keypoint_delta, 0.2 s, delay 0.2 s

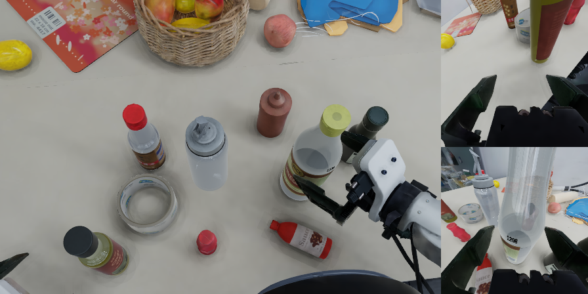R 133 540 203, -70 30 64, 68 1 74, 82. L -242 614 51, 40 59 70, 76 22 -61, 82. Camera 668, 0 93 38, 100 0 0

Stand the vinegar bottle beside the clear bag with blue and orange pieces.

R494504506501502501501500500
